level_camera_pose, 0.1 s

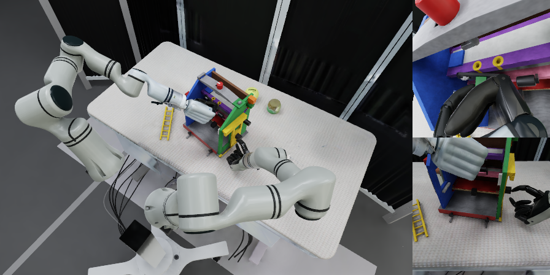R 125 902 572, -1 0 100, 0 100 0, 29, tips -17 96 111, -32 121 134, -29 87 77, -41 86 60, -60 81 54. L 9 802 685, 18 59 79, 65 53 -54, 15, tips 15 96 107, 40 110 135, 36 84 80, 48 85 63, 64 81 53. Camera 976, 0 83 55, 100 0 0
R531725393499500600500600500029t500500500i500500500m500500500r500500500l500500500 L502701421518559579565553446015t500500500i500500500m500500500r500500500l500500500

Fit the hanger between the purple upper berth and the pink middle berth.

R531725393499500600500600500035 L502701422512551585558566453000
